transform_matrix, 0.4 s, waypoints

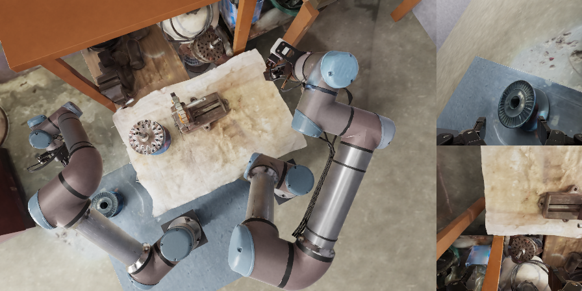R 375 -317 772, 51 -2 -86, 1 100 -2, 88. L 477 627 282, -77 9 -64, 59 48 -65, 67. Camera 110 35 1559, 15 -7 -99, -45 -90 0
right matrix: -0.859 0.007 0.512 0.375 -0.003 1.000 -0.019 -0.317 -0.512 -0.018 -0.859 0.772; gripper: 0.088
left matrix: -0.251 0.592 -0.766 0.477 0.872 0.481 0.085 0.627 0.419 -0.647 -0.637 0.282; gripper: 0.067

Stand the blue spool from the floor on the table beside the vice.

left matrix: -0.017 0.269 -0.963 0.448 0.997 0.077 0.004 0.637 0.075 -0.960 -0.270 0.125; gripper: 0.052
